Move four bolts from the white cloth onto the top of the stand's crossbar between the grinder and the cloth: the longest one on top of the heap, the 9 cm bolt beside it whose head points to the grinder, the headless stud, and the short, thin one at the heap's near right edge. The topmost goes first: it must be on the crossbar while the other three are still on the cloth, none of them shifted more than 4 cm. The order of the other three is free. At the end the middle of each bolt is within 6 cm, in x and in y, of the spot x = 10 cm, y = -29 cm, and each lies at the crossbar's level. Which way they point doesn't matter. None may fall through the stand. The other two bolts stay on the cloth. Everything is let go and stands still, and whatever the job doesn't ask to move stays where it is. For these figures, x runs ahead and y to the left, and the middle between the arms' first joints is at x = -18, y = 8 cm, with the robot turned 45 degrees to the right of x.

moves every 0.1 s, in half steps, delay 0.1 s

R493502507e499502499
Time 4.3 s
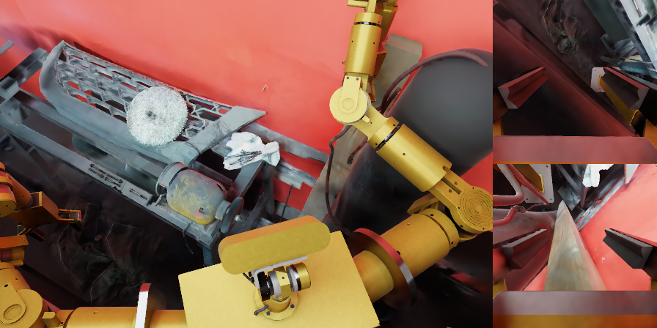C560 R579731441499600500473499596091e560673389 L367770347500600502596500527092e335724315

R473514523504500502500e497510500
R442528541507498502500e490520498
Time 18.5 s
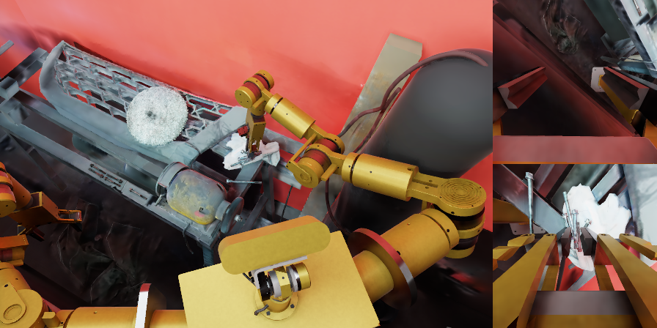C560 R502802438490600500478498598016e553715386 L367770347500600502596500527092e335724315

hold
R504518502e501504499
R510548502499498499500e500504497
R509552497e501500499
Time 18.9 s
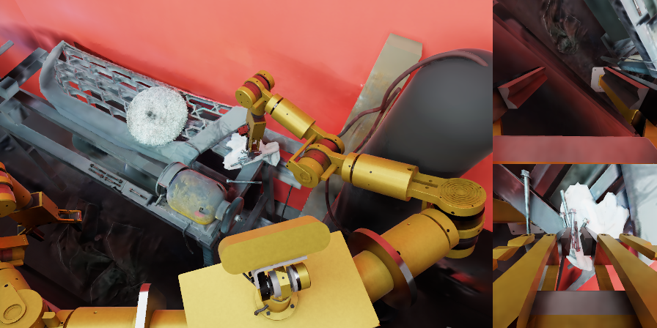C560 R503806439490600500478498597016e553715386 L367770347500600502596500527092e335724315

R506526497e500500500
R499506496
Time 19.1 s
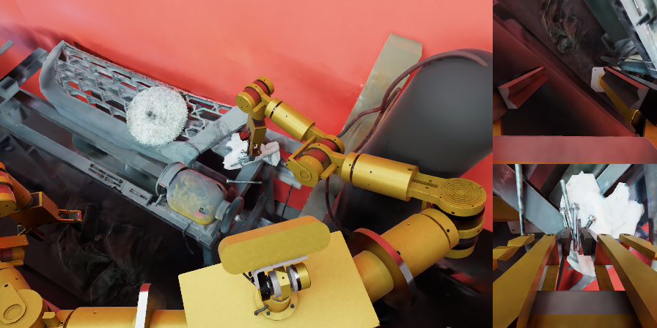C560 R503809439491600500477498597016e553715386 L367770347500600502596500527092e335724315

hold
hold
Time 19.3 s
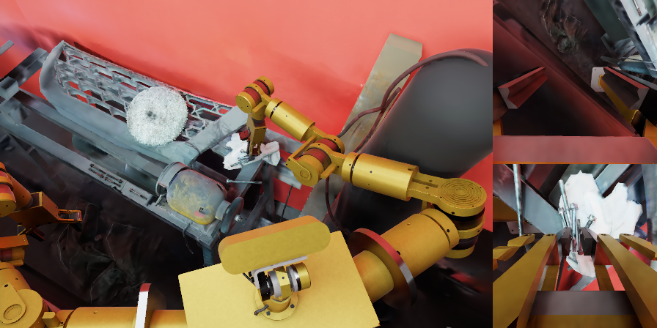C560 R503809439490600500477498597016e553715386 L367770347500600502596500527092e335724315

hold
hold
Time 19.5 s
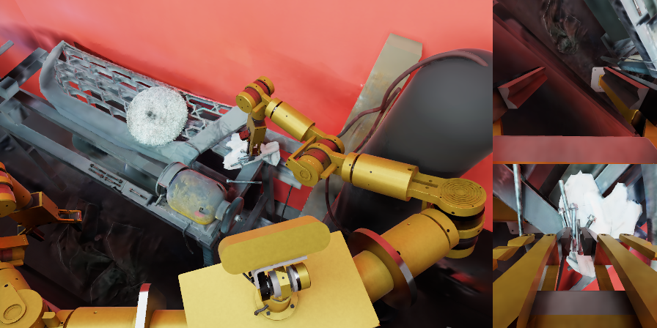C560 R503809439490600500477498597016e553716386 L367770347500600502596500527092e335724315

R500500500500500500484
R500500500500500500484
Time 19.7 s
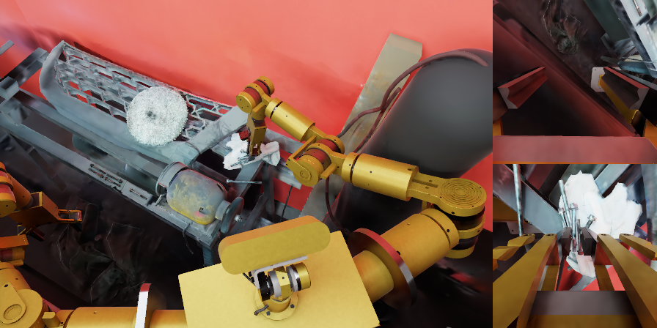C560 R503809440490600500478497597007e553716386 L367770347500600502596500527092e335724315

R500502500500500500493
R501502499500500500494
